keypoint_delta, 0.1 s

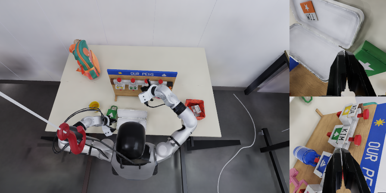R -10 799 460, -64 61 46, -36 -77 53, 0. L -184 996 332, 45 84 31, -86 50 -9, 0. Camera 1069, 1 89 46, 100 -1 0

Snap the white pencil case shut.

R490520504500511476494512473 L514514478503489520503491513
